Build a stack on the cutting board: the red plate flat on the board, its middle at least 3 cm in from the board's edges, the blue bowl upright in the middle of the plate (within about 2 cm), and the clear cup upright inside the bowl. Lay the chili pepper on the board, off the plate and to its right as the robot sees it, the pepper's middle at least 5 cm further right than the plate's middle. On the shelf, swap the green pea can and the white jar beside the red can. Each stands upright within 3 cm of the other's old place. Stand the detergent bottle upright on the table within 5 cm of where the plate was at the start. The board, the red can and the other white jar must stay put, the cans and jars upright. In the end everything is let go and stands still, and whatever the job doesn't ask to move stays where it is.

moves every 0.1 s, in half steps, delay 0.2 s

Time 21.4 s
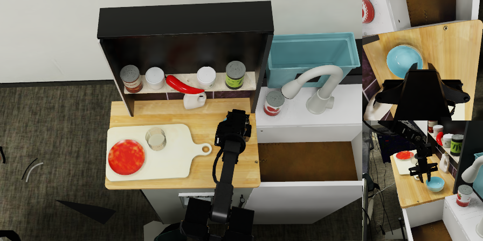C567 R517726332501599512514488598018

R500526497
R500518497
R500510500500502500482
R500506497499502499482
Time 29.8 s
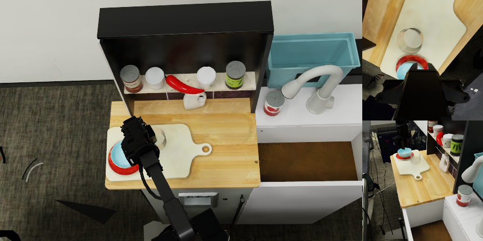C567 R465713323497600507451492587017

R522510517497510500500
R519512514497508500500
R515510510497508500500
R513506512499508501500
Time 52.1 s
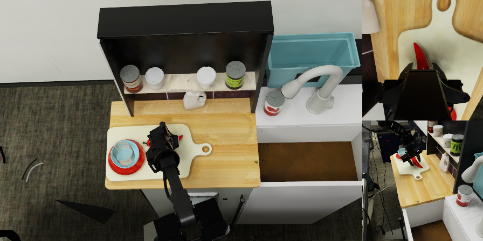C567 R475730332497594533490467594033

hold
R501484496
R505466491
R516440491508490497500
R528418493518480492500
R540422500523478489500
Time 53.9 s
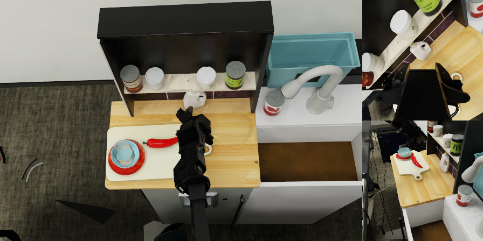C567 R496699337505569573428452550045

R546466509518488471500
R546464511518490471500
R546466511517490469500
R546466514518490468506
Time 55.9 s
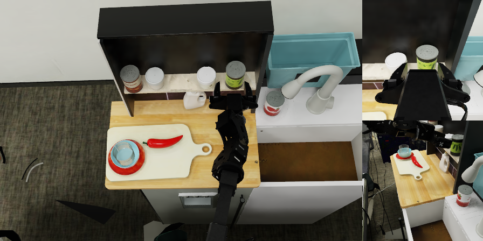C567 R515689351502534594400501502054

R511492499
R513494501
R507494501
R504496501
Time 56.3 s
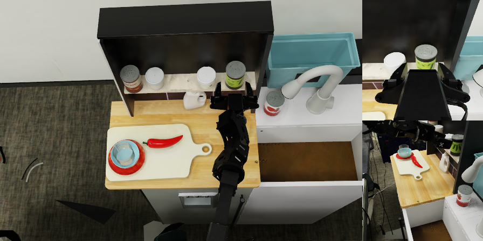C567 R516689351503534594400501503054

hold
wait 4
R497502516499498501500
R495506530
R497514537
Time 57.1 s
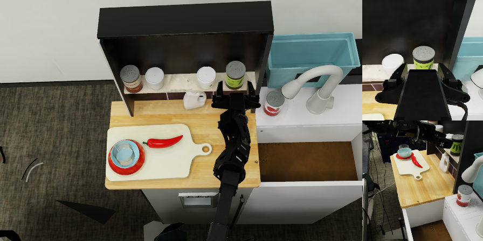C567 R517689352503534594400501504054

R495518533
R493514526
R490510520
R491510519
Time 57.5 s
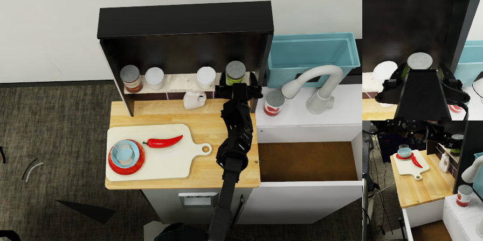C567 R519690358504533594400500505054

R492508512
R492508503497498500460
R492506501496498499460
R492502501497498500460
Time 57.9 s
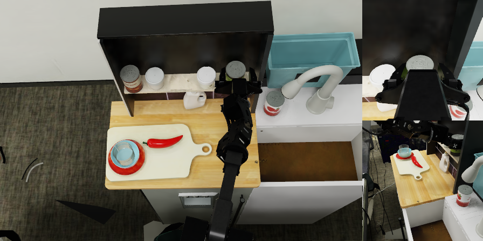C567 R519691361504533594400500504049

R490502502499496499460
R492502501499496499460
R493490496500498497490
R493476493
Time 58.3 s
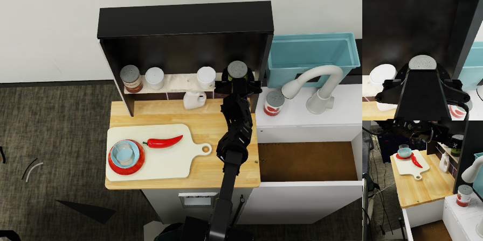C567 R519691361504533594400500504043

R497484495
R499486499
R499492499
R500492497
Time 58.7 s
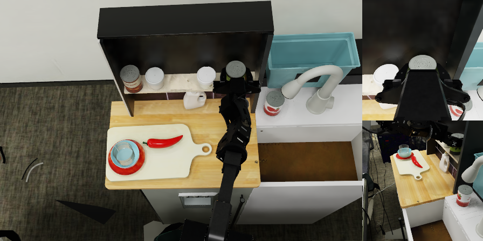C567 R518690361503535594400501503043

R500494497
R501492499
hold
hold
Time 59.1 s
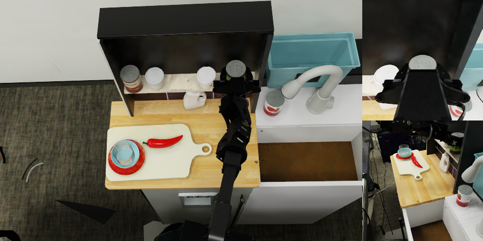C567 R518689360503534594400501503043

hold
hold
hold
hold
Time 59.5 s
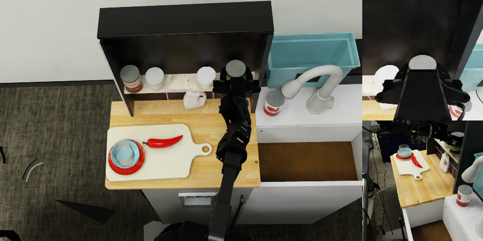C567 R518689360503534594400501503043

R499504483500504500490
R498506463499508501490
R494504444499512504490
R489508431500512503490
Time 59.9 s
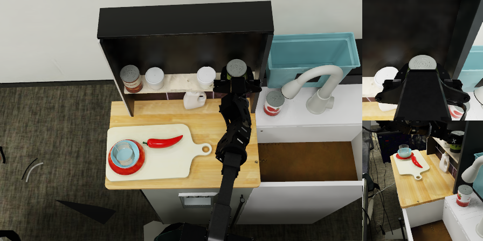C567 R518687359505533594400501505043

R488502438500510503490
R474518451
R462538458
R458546463
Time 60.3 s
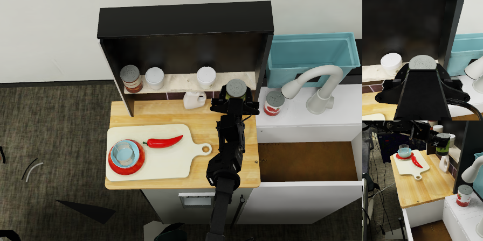C567 R517689347513533593401501513043

R459548485500492503490
R458554505501488501490
R457568512497488500490
R469558505493492502490
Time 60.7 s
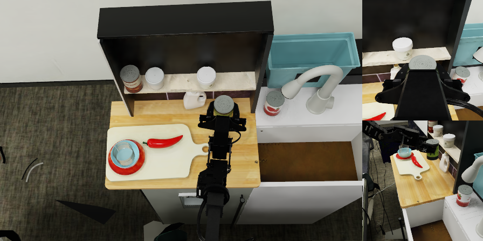C567 R510696342510531594401500511043

R477560501494494500490
R479564505497494500490
R479574503493494502490
R484556500494496500490
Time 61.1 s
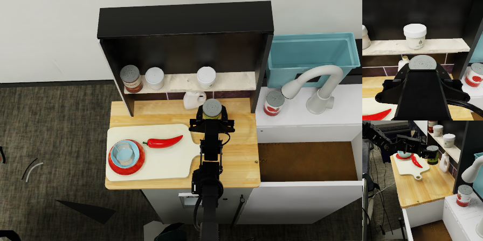C567 R504704344505530595400500505043

R491546498
R496540499
R498540496
R500536494
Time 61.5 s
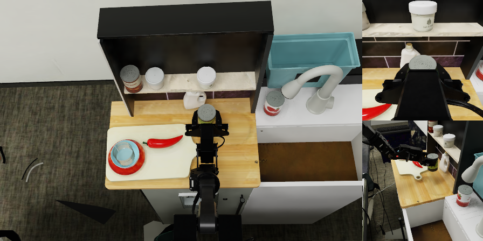C567 R501714346501532595400500501043

R498530496
R498524496
R500522494
R501522496
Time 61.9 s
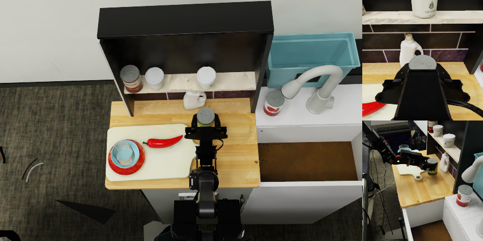C567 R501720346501533594400500501043

R504524496
R501520496
R501514496
R501508496
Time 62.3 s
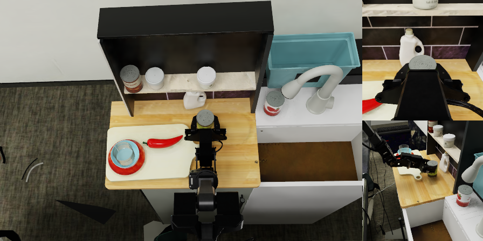C567 R500722346501533594400500501043

R504506496
R504506496
R503506497
R501506496
hold
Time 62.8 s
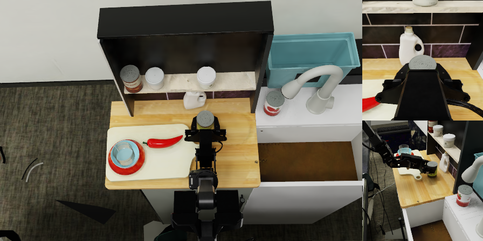C567 R500723345501533594400500502043

hold
hold
hold
R500500500500498500514
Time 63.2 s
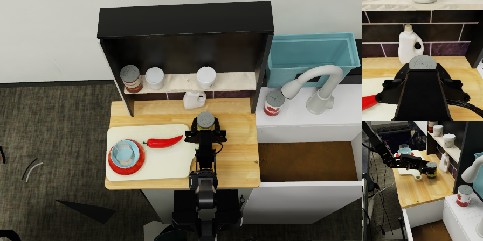C567 R501724345502534594400500502043

R501500501500498500513
R500500500500498500510
hold
hold
hold
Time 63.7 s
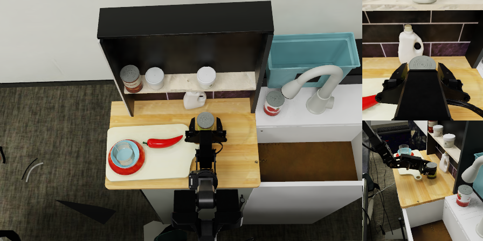C567 R501724345502534594400500502054

R500488494
R501474487
R498448475
R498426466
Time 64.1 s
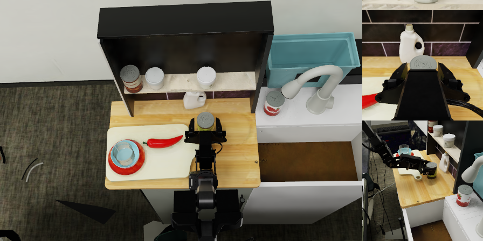C567 R500723344501534594400501501054

R491408468506494500500
R486400474506488500500
R471406490507478501500
R459416507508470499500
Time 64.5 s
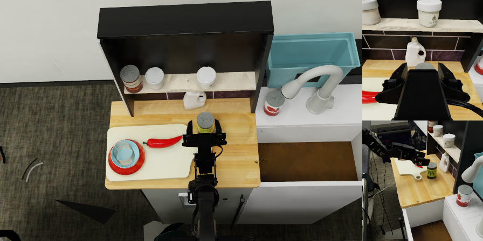C567 R499710338497536593400501497054

R455442524506468500500
R451454537506466500500
R453468538501468499500
R460476536501474499500
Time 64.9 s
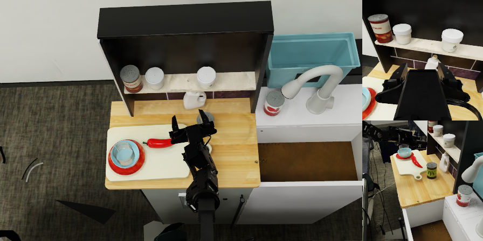C567 R489698339475534591404501473054

R466480532501480501500
R477488520500488500500
R483488517500492500500
R481484518500494500500
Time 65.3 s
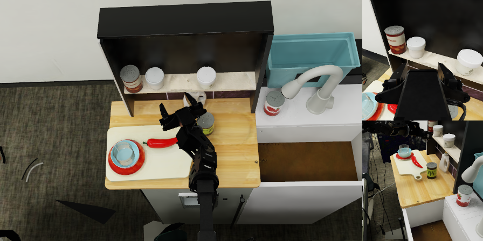C567 R482693345461534586409501458054

R483484519501494499500
R484486515
R488488513500496500500
R491492510
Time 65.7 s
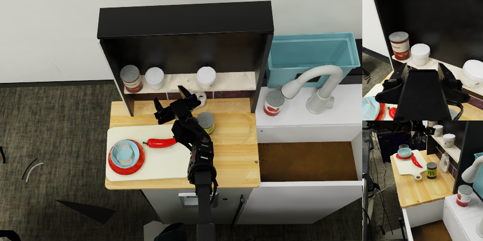C567 R479691348457534584411501454054

R492490515
R488486516
R492490512
R496496504
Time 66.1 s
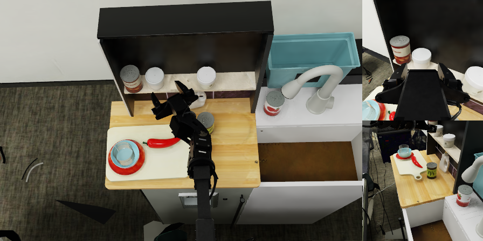C567 R478689350455534583412501452054

R497498503
hold
R497496503
R500496503
hold
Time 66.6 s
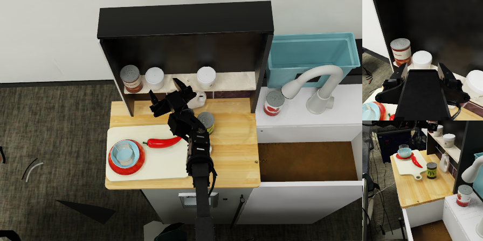C567 R477689351455534583412501452054

hold
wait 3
R493508507501498501500
R488514516
R482522524499498504500
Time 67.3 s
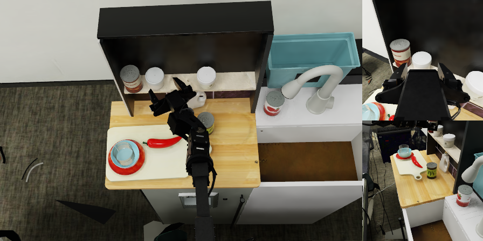C567 R477689351455534583412501452054

R480524528499496504500
R487518518
R488510516
R487506521
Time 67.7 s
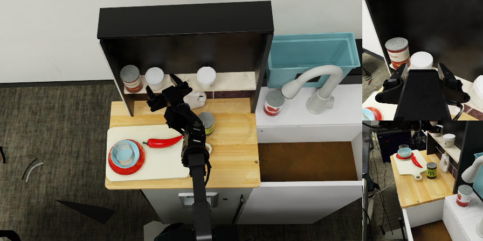C567 R475693356455535582413500452054

R487506518
R492508512
R492502512500498500500
R496500507500498500460
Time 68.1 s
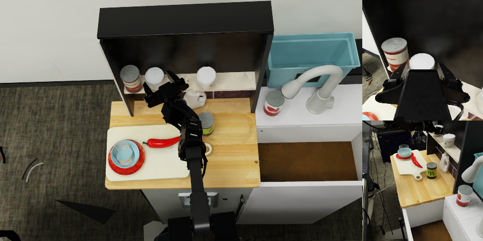C567 R472694359454534582413500451054

R496502502500498500460
R497500500501500501460
R499500499501500501460
R499500499499500501460
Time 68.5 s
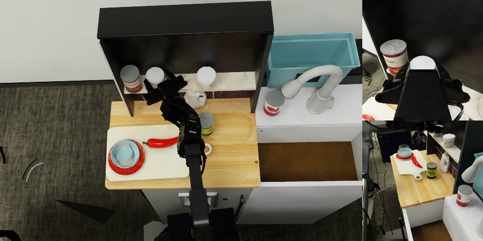C567 R472694361453534582413501450043

R503488497
R510476495504500498490
R508480497
R507486498
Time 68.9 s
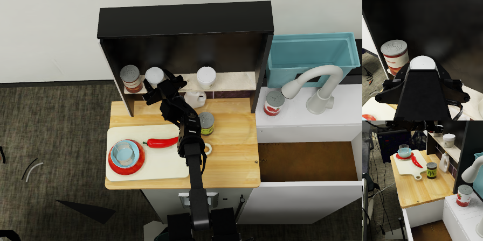C567 R471694360453535581414500450043

R505492497
R506494500
R506494500
R505496497
R504496498
R503494500
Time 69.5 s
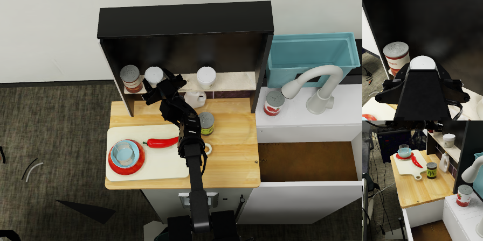C567 R471693360452534581414501449043

hold
hold
hold
hold
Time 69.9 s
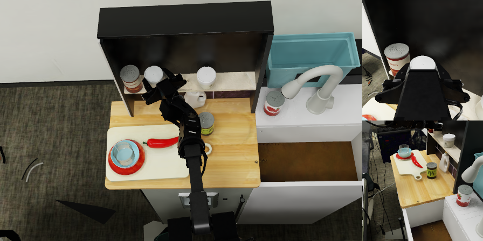C567 R471692360452533581414502449043

R506504484499510501490
R512504471497518503490
R526498456497526503490
R537496450499534501490
R547490453500534503490
R553490459500532503490
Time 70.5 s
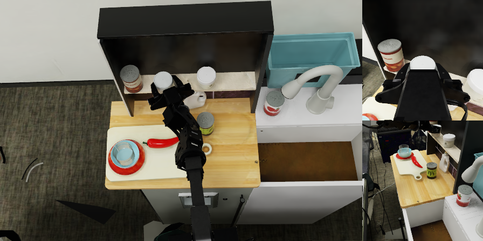C567 R478692355468534588406501465043

R541492472501522501490
R547496480500522503490
R564498482499526504490
R572500479500528503490
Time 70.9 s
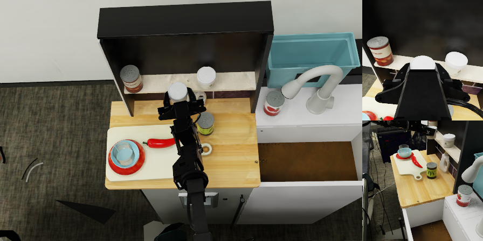C567 R486690348485533593401501483043

R579496487501528501490
R579498493500526503490
R582500495501526501490
R555500495500518500490
